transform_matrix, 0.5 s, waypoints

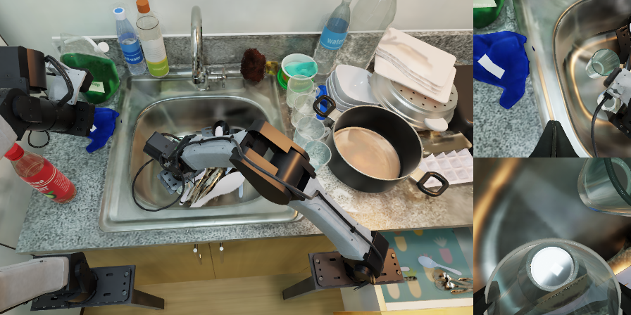R 306 118 -79, 26 16 -95, 60 -80 2, 74. L 327 286 198, 55 -15 -82, -25 -97 1, 0. Camera -87 5 733, 48 -7 -87, -7 -100 4
right matrix: 0.760 0.597 0.256 0.306 0.575 -0.802 0.162 0.118 0.302 0.024 -0.953 -0.079; gripper: 0.074
left matrix: 0.799 -0.251 0.546 0.327 -0.204 -0.968 -0.147 0.286 0.565 0.006 -0.825 0.198; gripper: 0.000

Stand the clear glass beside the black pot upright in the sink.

right matrix: 0.739 0.612 0.281 0.310 0.576 -0.791 0.207 0.137 0.349 0.008 -0.937 -0.083; gripper: 0.054
left matrix: 0.799 -0.251 0.546 0.327 -0.205 -0.968 -0.146 0.285 0.565 0.005 -0.825 0.198
